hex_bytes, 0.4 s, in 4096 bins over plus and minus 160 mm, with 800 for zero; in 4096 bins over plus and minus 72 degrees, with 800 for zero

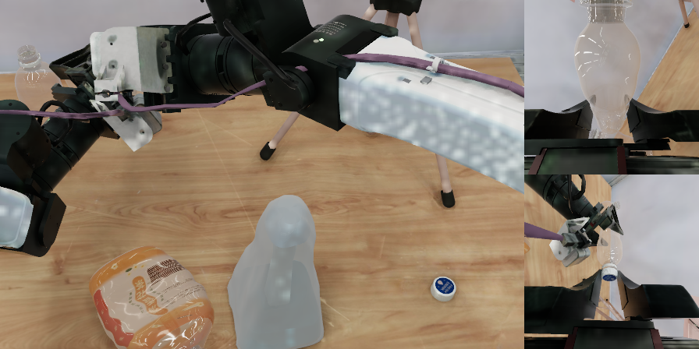R -96 425 526, -73 45 52, -5 -79 62, 29. L -186 486 606, 54 -22 81, 49 87 -9, 58. Camera 707, 0 76 65, 100 0 0

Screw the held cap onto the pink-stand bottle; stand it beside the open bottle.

81082080B7F9811C12FFF7F97F97FC800800800D02
